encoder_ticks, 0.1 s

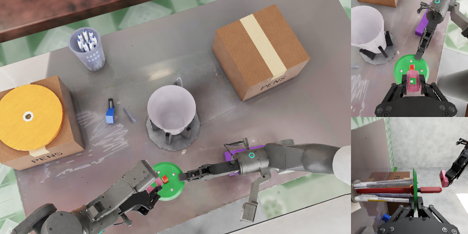R joints 17 29 -79 -52 -86 -22 -65, 224 0 128, 11 99 1, 0 -1 100, 6. L joints -21 69 78 -124 -34 18 -6, 221 66 207, 21 -67 -71, -95 -31 1, 21. Camera 117 51 1045, 27 -9 -96, -32 -95 0
2238,2381,1155,1460,1072,1797,1303,6,1804,2837,2930,635,1657,2250,1982,21

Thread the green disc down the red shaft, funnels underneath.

2238,2381,1155,1460,1072,1797,1303,0,1796,2797,2928,643,1653,2279,1991,0
